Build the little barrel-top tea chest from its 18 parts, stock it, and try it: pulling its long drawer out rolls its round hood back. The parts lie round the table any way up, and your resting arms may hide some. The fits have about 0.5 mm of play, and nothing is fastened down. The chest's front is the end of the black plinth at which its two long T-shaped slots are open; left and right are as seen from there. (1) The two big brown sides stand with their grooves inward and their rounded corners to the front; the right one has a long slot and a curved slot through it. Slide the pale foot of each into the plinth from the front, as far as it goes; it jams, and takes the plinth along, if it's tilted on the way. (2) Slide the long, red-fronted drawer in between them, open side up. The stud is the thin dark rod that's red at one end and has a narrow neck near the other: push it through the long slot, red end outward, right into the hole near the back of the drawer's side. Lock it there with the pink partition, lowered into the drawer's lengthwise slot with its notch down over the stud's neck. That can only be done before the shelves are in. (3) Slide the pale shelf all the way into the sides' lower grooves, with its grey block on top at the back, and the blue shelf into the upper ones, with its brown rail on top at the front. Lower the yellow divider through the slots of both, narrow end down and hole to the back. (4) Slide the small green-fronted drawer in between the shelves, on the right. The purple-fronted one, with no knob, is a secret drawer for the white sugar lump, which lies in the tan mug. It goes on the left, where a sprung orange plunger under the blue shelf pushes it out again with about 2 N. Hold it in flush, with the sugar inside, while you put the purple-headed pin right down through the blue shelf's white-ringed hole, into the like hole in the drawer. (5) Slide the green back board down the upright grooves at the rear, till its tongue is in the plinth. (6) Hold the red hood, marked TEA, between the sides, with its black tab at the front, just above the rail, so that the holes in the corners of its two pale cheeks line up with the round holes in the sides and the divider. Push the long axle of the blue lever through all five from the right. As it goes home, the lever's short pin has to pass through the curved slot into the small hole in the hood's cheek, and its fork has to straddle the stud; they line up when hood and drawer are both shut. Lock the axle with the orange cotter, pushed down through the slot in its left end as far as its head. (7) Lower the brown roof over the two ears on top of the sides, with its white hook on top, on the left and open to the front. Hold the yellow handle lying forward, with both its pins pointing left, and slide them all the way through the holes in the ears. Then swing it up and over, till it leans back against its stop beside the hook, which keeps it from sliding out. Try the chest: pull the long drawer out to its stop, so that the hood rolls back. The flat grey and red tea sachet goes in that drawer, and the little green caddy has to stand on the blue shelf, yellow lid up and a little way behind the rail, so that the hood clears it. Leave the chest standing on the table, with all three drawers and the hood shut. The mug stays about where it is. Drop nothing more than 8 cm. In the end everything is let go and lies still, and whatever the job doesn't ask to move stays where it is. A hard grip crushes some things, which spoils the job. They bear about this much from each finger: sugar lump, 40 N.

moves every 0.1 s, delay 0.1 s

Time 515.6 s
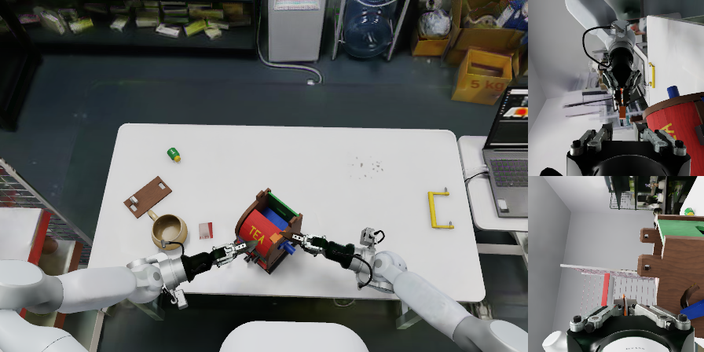C562 R504780353405486529489599512004e618741268 L493779346593505537490599512029e376702294

L512501503e510496513
L512502505e512495515
L514501502500501501500
L508501502
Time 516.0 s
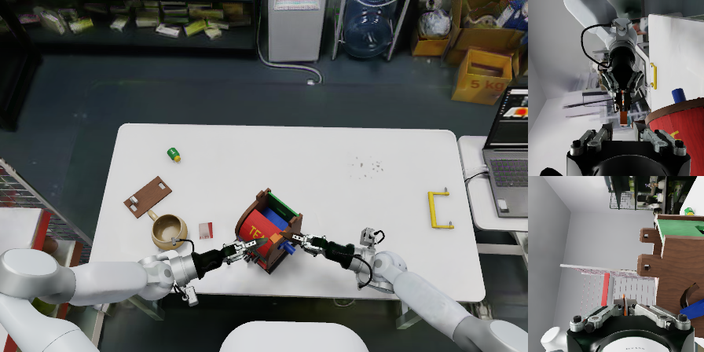C562 R504780353405486529489599512004e618741268 L498780348593505537490599512029e380702298

L507500502
L507499502
L507499501e509495510
L506501501e510494511
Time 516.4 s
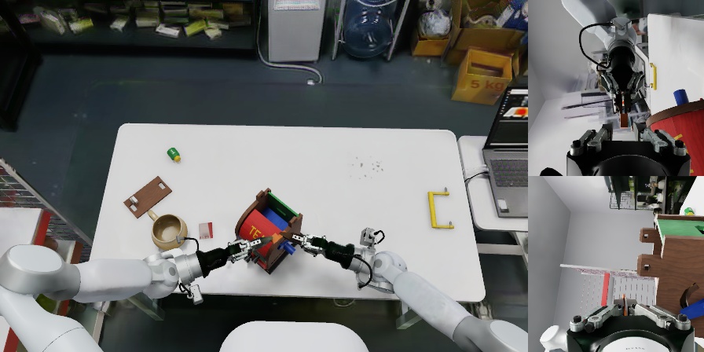C562 R504780353405486529489599512004e618741268 L501780349593505537490599512029e383702301

L507502500
L505501502
L502500501
hold
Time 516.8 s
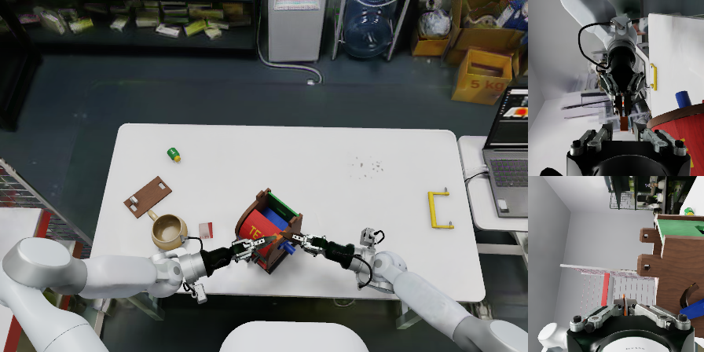C562 R504780353405486529489599512004e618741268 L503780349593505536490599512029e385701303

L500500500500501501471
L500500500500501501471
L500500501500500500482
L500500500500500500491
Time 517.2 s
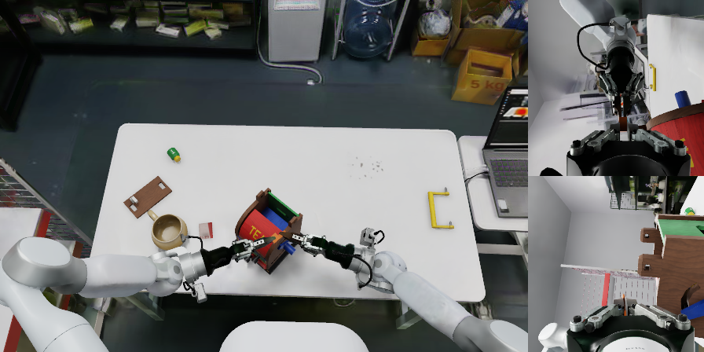C562 R504780353405486529489599512004e618741268 L503780349593506536489599512010e385701303

L500500500500500500491
L500500500500500500491
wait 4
R500501501500500499514
R500501500500500499514
R500500500500500500512
R499498500
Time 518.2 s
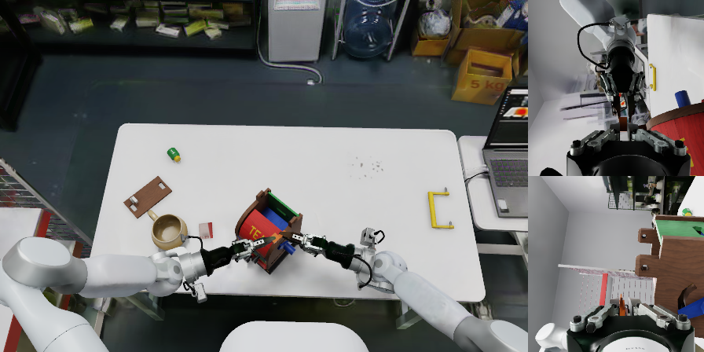C562 R504780353405487529490599512016e618740268 L503780349593506536489599512010e385701303

R499498500
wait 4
R509500497
R517502495
R520506495
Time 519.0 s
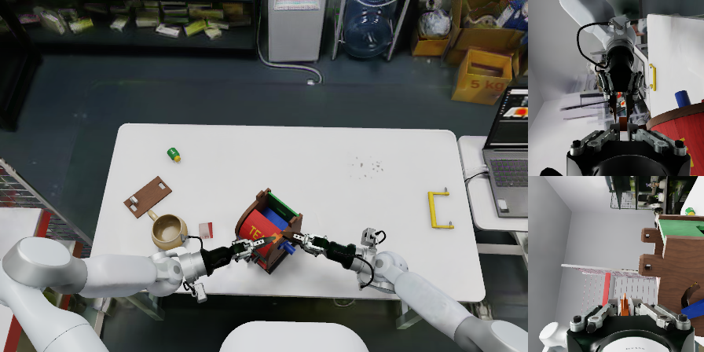C562 R507779352405486529489599512017e618740267 L503780349593506536489599512011e385701303

R512506497
R509504498
R510503497e504491502
R511505497e505490503
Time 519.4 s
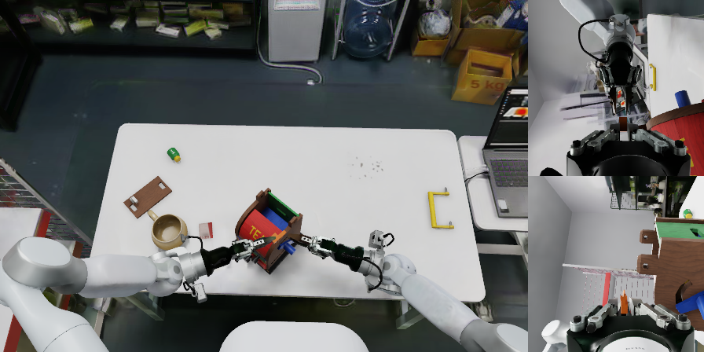C562 R511781350405486529489599512017e620738266 L503780349593506536489599512011e385701303

R510504498
R509502499
R509502499
R509503499
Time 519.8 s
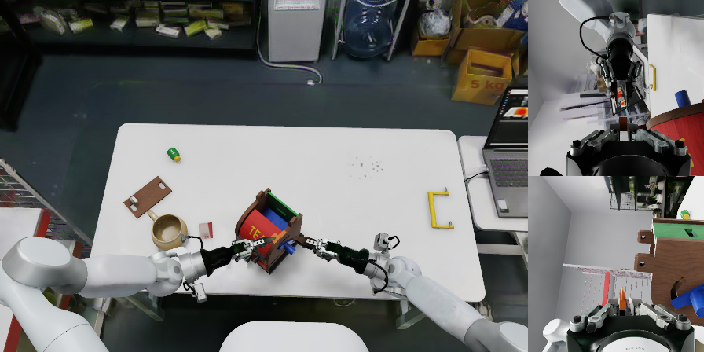C562 R514781349405486529489599512017e621736266 L503780349593506536489599512011e385701303

R507503499
R504503500e502494504
R502502499e501494504
R502501500
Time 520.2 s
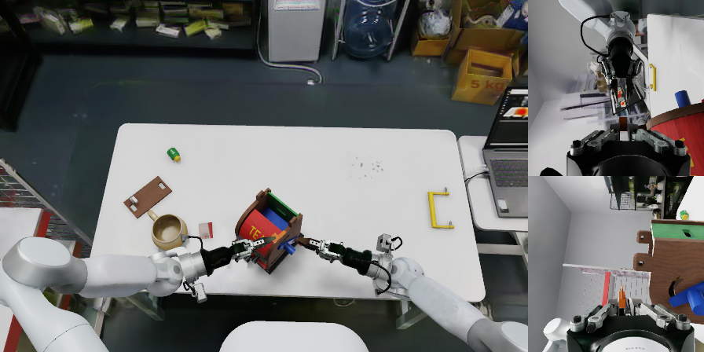C562 R515782349405486529489599511017e622735266 L503780349593506536489599512011e385701303

R502500501
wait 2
R496502499501502494500 L486500506495499503491
R491505497502504488500 L472501512490499507491
R491500495502503490500 L470499514492498507491
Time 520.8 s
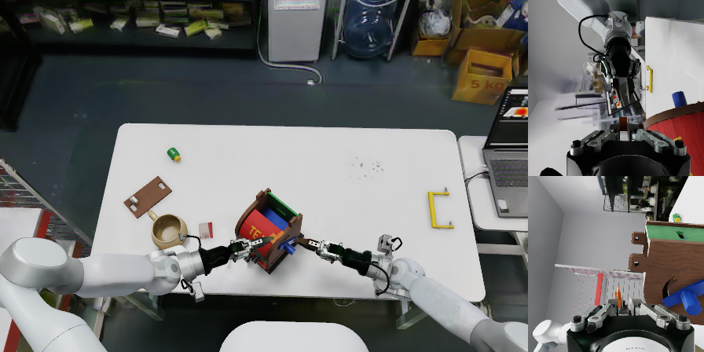C562 R514784349405496532500599512017e624732265 L498781351593514535484599504011e383697301

R490499495501503491500 L471498513492498506491
R489502496501504489500 L468500512489498507491
R489500495502503491500 L469499514492498507491
R488499494502503490500 L469499514492498507491
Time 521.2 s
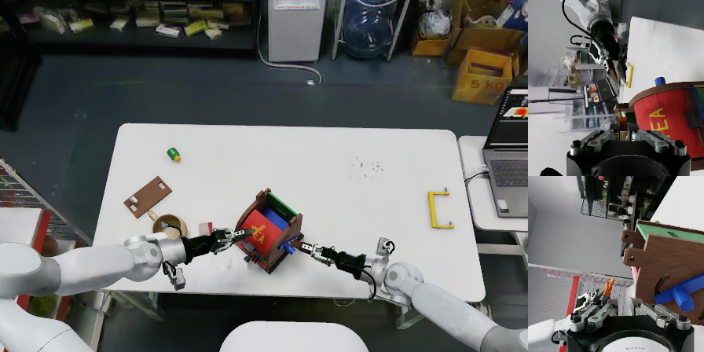C562 R511786348407508537513598513017e627727261 L488781355590525535476597491010e379689296

R488503494502504487500 L466502514489497509491
R489499494502502491500 L471500513493498507491
R487500494502503490500 L473502513492498507491
R487505495502505485500 L468509514487497510491
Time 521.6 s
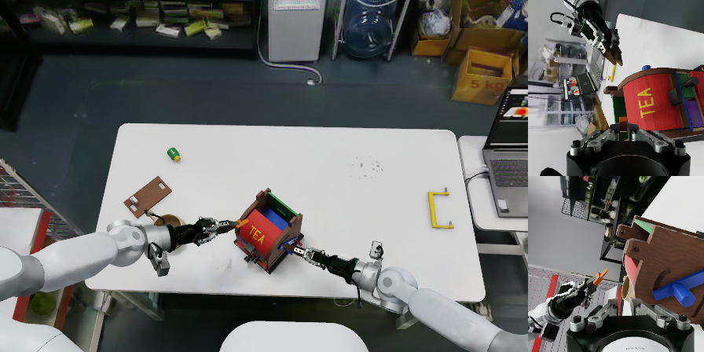C562 R507788346412522542530594514017e629724259 L477782359586540532466591477011e377681292

R482502490502504485500 L473510518487496511491
R482502490503504485500 L480514518487496511491
R482503490502504484500 L494521515486497511491
R481502489502504484500 L503526517487497511491
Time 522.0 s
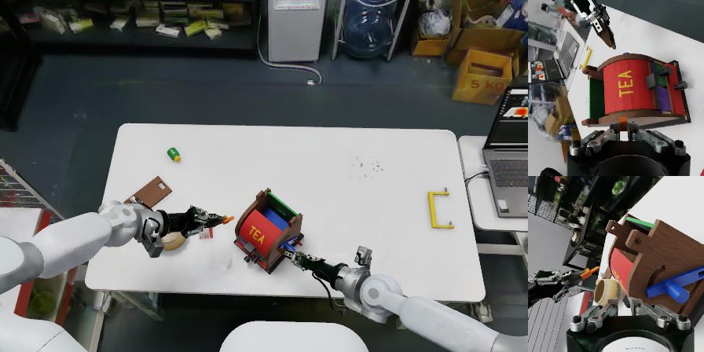C562 R503791345424542550554583512017e629723260 L468788365577558526455578457010e382675295

R482500491502504487500e491514511 L516526515489498508491
R483501491502503490500e490516511 L522524513491497506491
R487501494502502492500 L522520510492498506491
R491501494500501495500 L515513507495499504491
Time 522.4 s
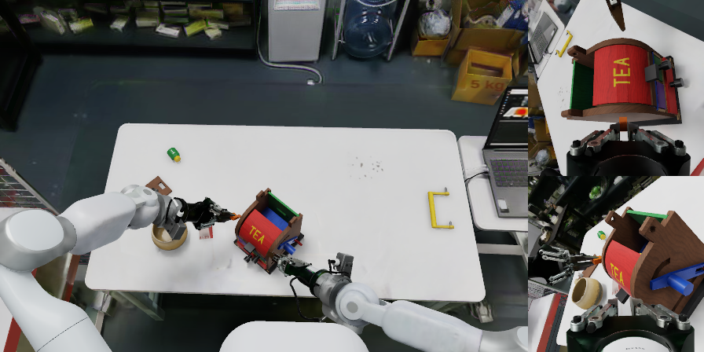C562 R498793343437554556570571510017e625728265 L475797371568570519449565443010e394674306

R489503494501503491500 L505505505
R486505494502504485500 L499503501
R480502490502503487500 L498502501e494505497
R484501493502503489500 L498501501e493506497
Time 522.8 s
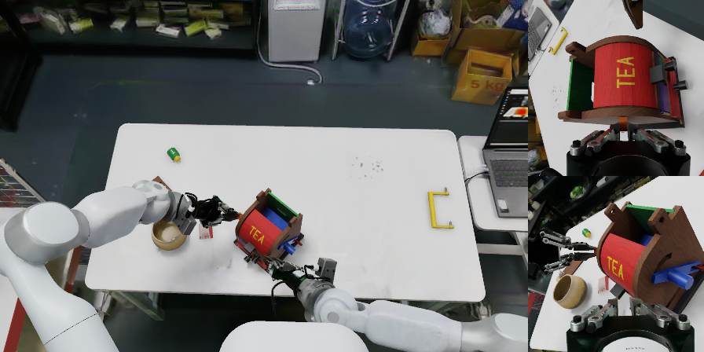C562 R494795341453564561583556506017e618734274 L477799372567573517448562441011e398674309

R487504493501502491500 L499500501
R491501496501501495500
R493502497500501495500
R494502498501502494500
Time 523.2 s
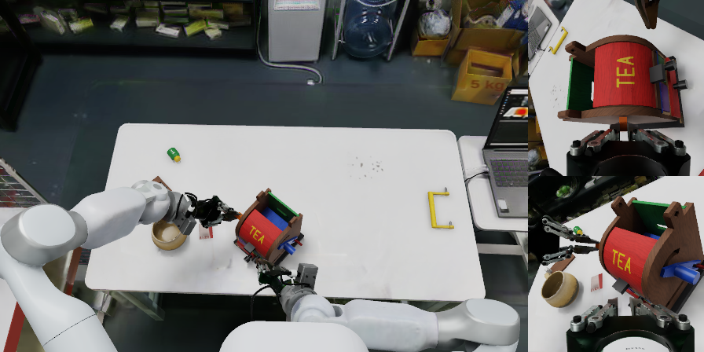C562 R491796339461568562588548504017e610740282 L477799372567572518448562441011e397675309

R491501497502502493500e478514512
R493504496501502493500e477514512
R492503496500501495500
R496502498500500497500 Le495505498
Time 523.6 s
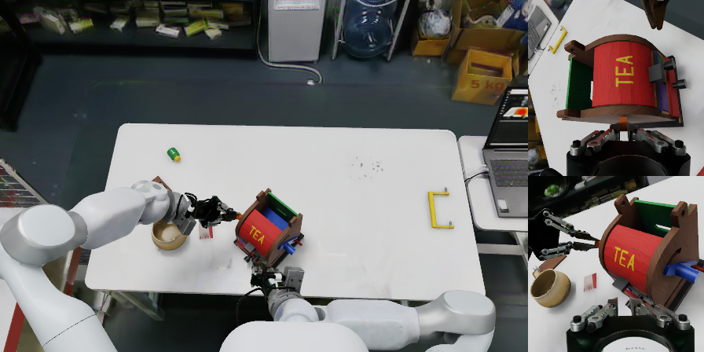C562 R488797339470570564592539501017e602744287 L477799372567572518448562441011e396675309

R498501500 Le495505498
hold
hold
hold
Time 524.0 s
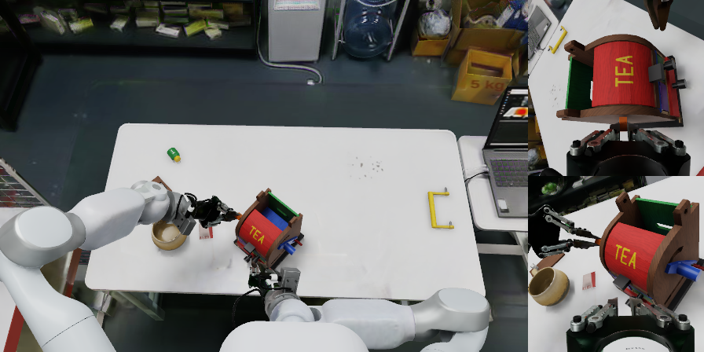C562 R488797338471571564593537501017e600745289 L477799372567572518448562441011e395676308

hold
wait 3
L502503500
L505504500500499501491
L505504500
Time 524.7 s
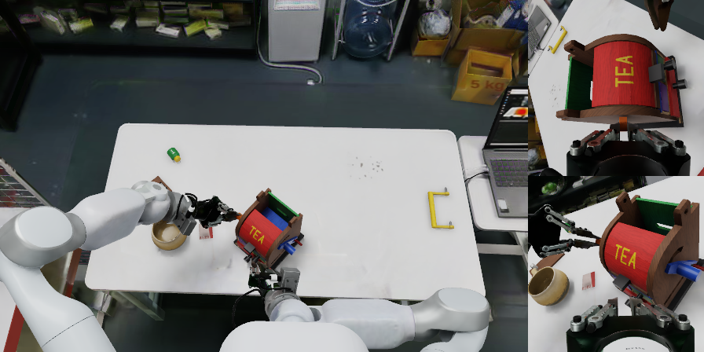C562 R488797338471571564593537501017e600744289 L477800372566573519448562441011e396677308

L504501499
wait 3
L502501501
L502503502
L502503502
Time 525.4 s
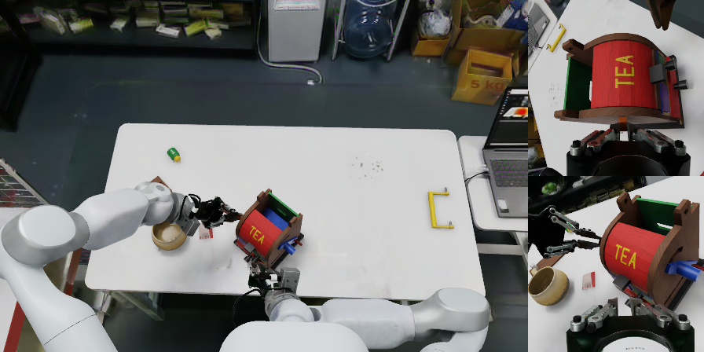C562 R488797338471571564593537501017e600744289 L479801372566573518448562441011e396677309

L502503503
L503503503
L503503503
L503504503
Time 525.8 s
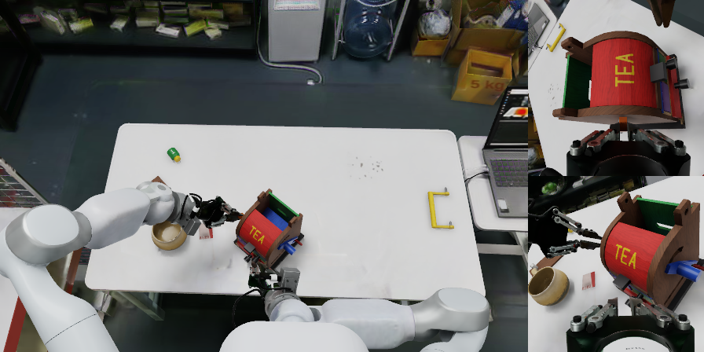C562 R488797338471571564593537501017e600744289 L479802373566573518448562441011e397678310

L502505502
L501505502
L501505501
L500503500e497504499
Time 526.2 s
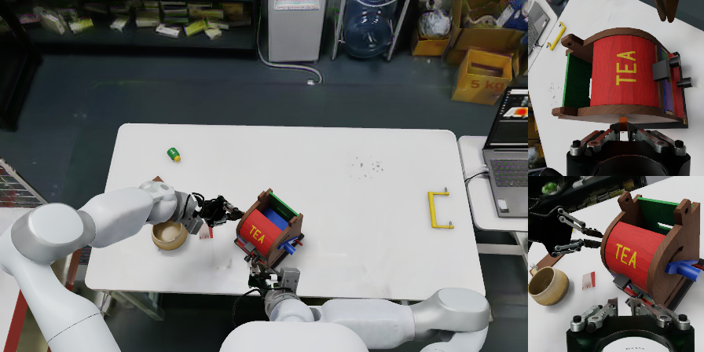C562 R488797338471571564593537501017e600744289 L481804374566573519448562441011e398679311

L500502499e496503498
hold
hold
hold
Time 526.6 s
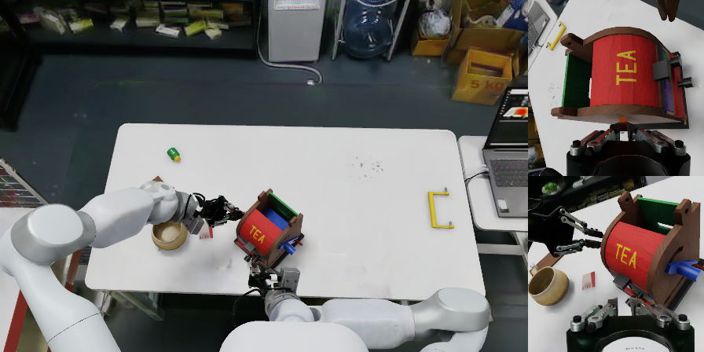C562 R488797338471571564593537501017e600744289 L481804374566573519448562441011e398680311

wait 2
L500500500
L502502501
L503504502
L503505502
L503504502
L502504502
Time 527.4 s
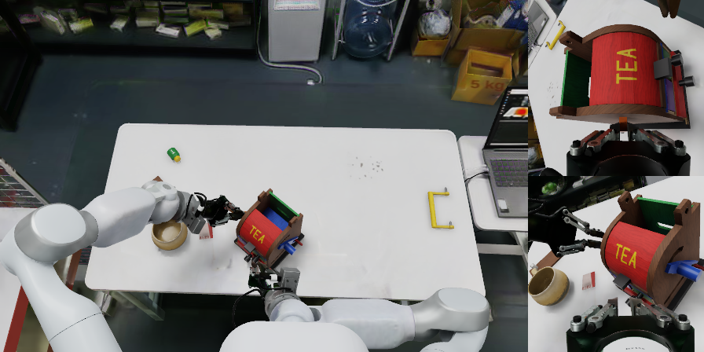C562 R488797338471571564593537501017e600744289 L482805375566573519448562441011e399681312

L502504502
L502503501
L501502500e498504500
Le497504499
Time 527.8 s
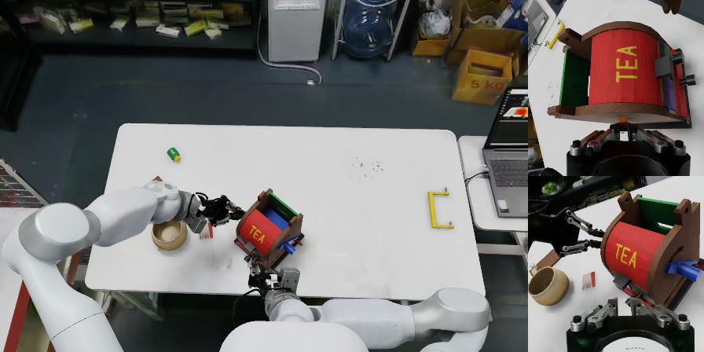C562 R488797338471571564593537501017e600744289 L482806376566573519448562441011e399682312

hold
hold
hold
L501500500500500500514
L501500500500500500510
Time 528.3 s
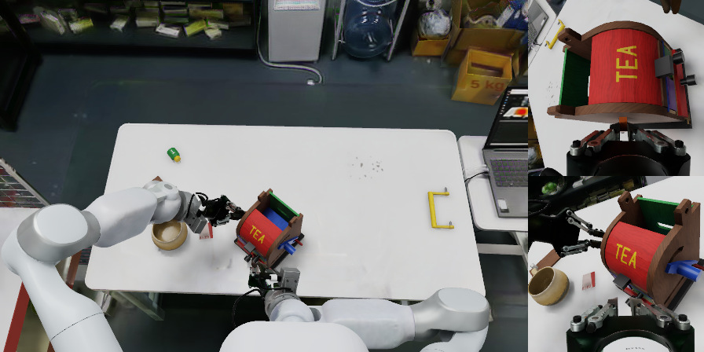C562 R488797338471571564593537501017e600744289 L482806376566573519448562441011e399683312

L501500500500500500507
hold
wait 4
L499497500
L497495500
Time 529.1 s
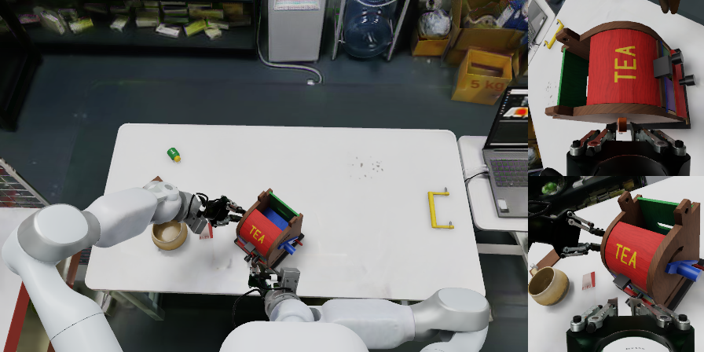C562 R488797338471571564593537501017e600744289 L482807375566573518448562441020e399683312

L494493500
L493493499
L488490497
L484486495
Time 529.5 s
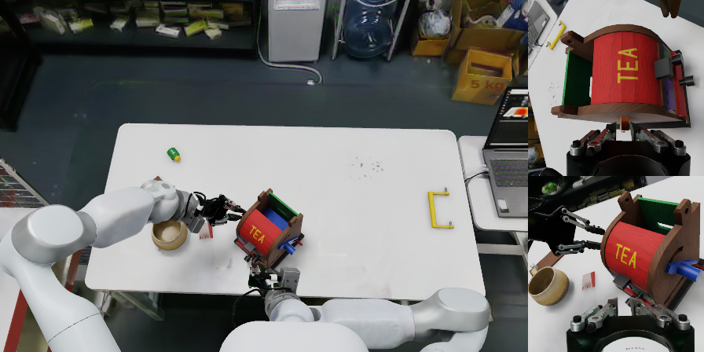C562 R488797338471571564593537501017e600744289 L481804375566573519448562441020e397681310

L482483496
L483483496
L489490498e488497490
L495497499e493501495
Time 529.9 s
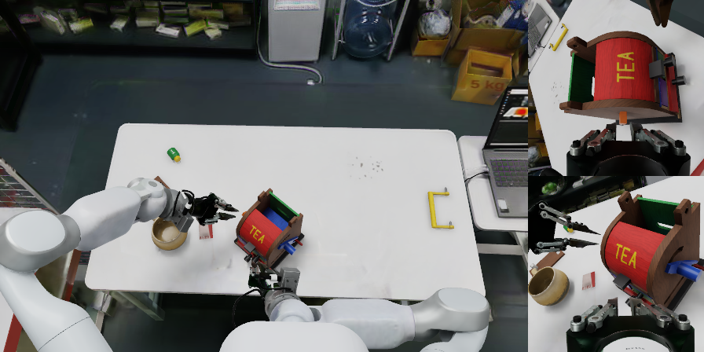C562 R488797338471571564593537501017e600744289 L474798373566573519448562441020e392677306

hold
hold
hold
hold
L486494503497494500540
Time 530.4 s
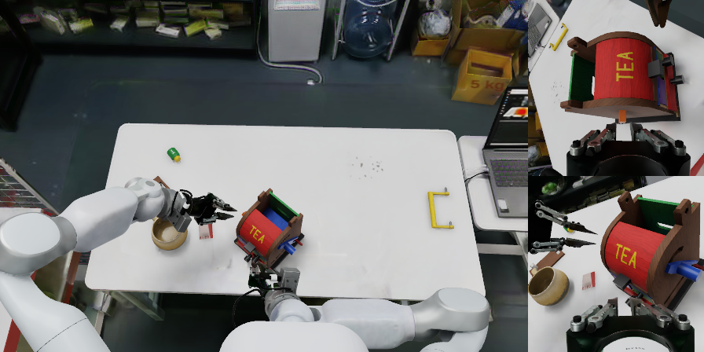C562 R488797338471571564593537501017e600744289 L474797373566573519448562441020e390677304

L472488507493487501540
L477490507496490501540
L478490506496491501540
L471490505493487501528
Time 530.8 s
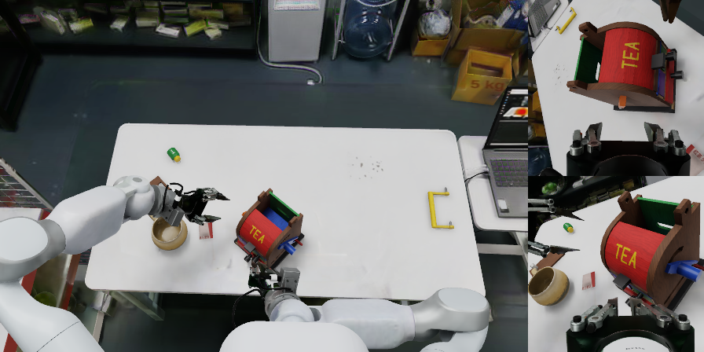C562 R488797338471571564593537501017e600744289 L465794375562575522458555428075e387674301

L477490508496490501515
L477492506496490501500
L470491507493486501500
L477493506496490501500
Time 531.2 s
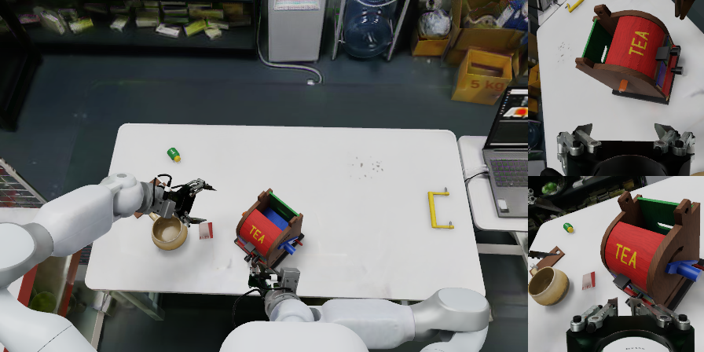C562 R488797338471571564593537501017e600744289 L456791378557578525469549419089e385672297

L477494507496491501500
L470495507493486501500
L462496511493483501500
L463498510492484501500
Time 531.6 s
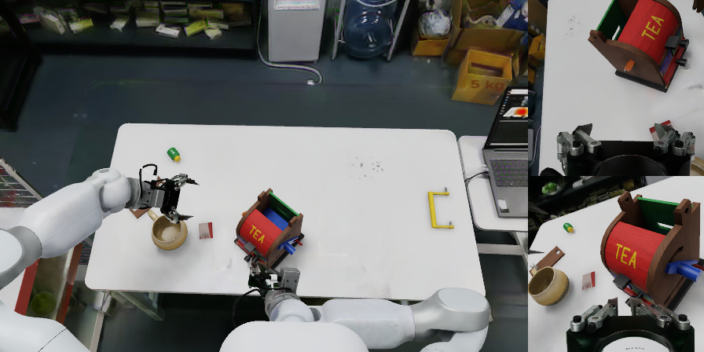C562 R488797338471571564593537501017e600744289 L446789380551581528484541410089e382670294

L462503510492484502500
L462504511493483502500
L463508509492484501500e496507498
L463512509492484501500
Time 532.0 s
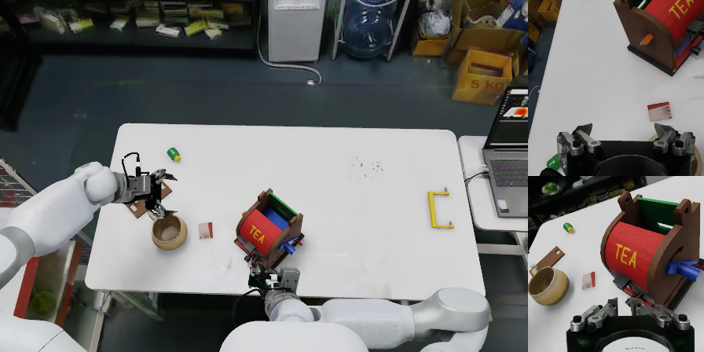C562 R488797338471571564593537501017e600744289 L431790384543586529505530405089e381671293

L477508507496490501500
L479510506496491501500
L473515506494487501500
L476513505495490501500
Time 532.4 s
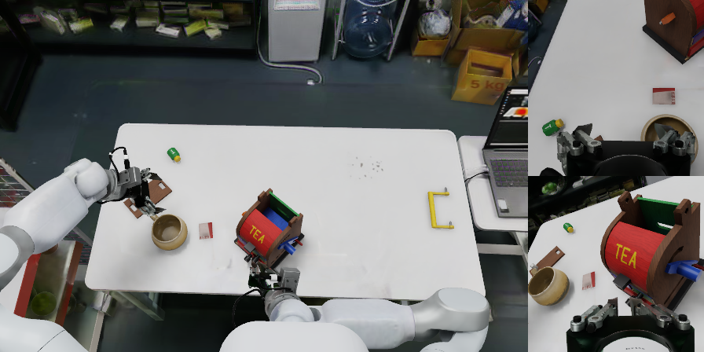C562 R488797338471571564593537501017e600744289 L419796387535589529525521405089e381674294

L478514506495491501500
L474518508494488501500
L477516506495490501500
L477518505495490501500
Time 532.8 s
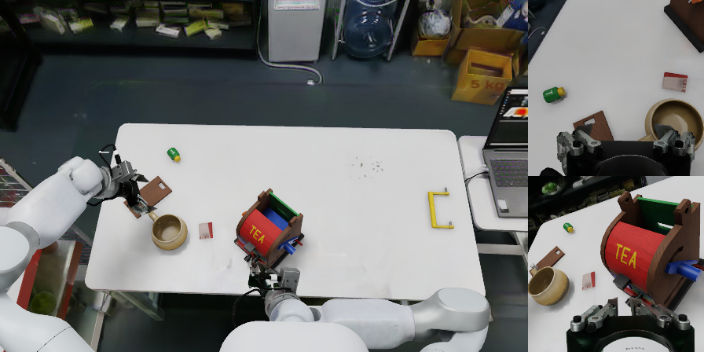C562 R488797338471571564593537501017e600744289 L410802389530592526538514409089e383678298

L475521507494488501500
L476520506495490502500
L476520507495490502500
L477521507495489501500
